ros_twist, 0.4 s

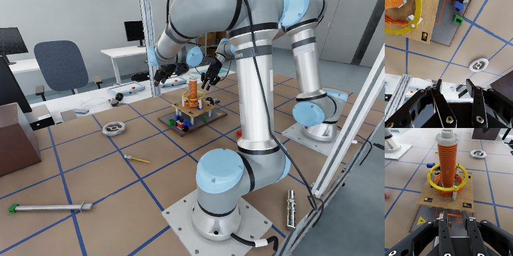R 605 -129 151, -10 64 -76, 98 18 2, 34. L 652 165 236, 48 27 -83, -40 91 7, 58. Camera -235 641 579, 66 -52 -54, -63 -78 -1

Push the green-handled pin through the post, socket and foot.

right_twist: {linear: {x: 0.000, y: 0.000, z: 0.000}, angular: {x: 0.00, y: 0.00, z: 0.00}}
right_gripper: {position: 0.034}
left_twist: {linear: {x: 0.051, y: 0.246, z: -0.123}, angular: {x: -0.15, y: 0.23, z: 0.16}}
left_gripper: {position: 0.059}
